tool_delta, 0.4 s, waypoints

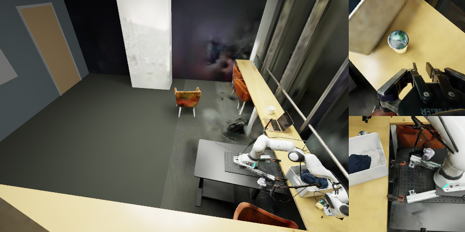R 1416 1617 605, 39 88 28, 61 -2 -79, 29. Camera 1734, 0 63 78, 100 0 0

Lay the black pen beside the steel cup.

R502490496501498503501
